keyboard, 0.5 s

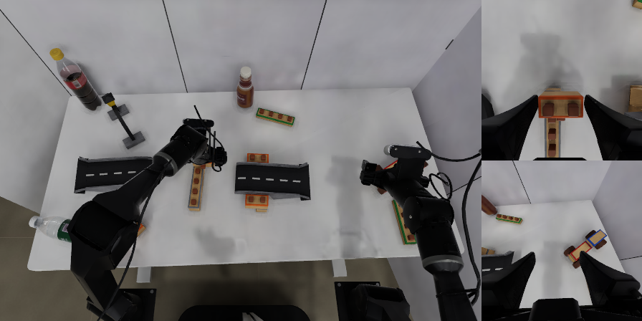R 350 672 304, 7 68 73, 100 0 -10, 79. L -109 798 387, 2 96 27, 100 -1 -5, 78. Camera 852, 0 90 43, 100 0 0

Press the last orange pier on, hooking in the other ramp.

L> a10 r34 s12 q2
